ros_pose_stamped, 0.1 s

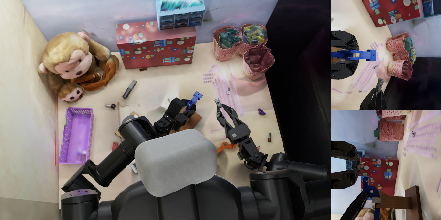R 403 -243 179, 93 32 -16, -34 94 -8, 20. L 440 -123 163, 60 -62 -51, -72 -69 -1, 20. Camera 6 15 1266, 35 -2 -93, -10 -99 -2
right_pose: {position: {x: 0.4026, y: -0.2429, z: 0.1790}, orientation: {x: -0.156, y: 0.744, z: 0.083, w: 0.644}}
right_gripper: {position: 0.0196}
left_pose: {position: {x: 0.4399, y: -0.1228, z: 0.1628}, orientation: {x: 0.797, y: -0.343, z: 0.459, w: 0.191}}
left_gripper: {position: 0.0200}

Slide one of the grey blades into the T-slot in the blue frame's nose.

right_pose: {position: {x: 0.4110, y: -0.2269, z: 0.1784}, orientation: {x: -0.203, y: 0.750, z: 0.125, w: 0.617}}
right_gripper: {position: 0.0000}
left_gripper: {position: 0.0000}
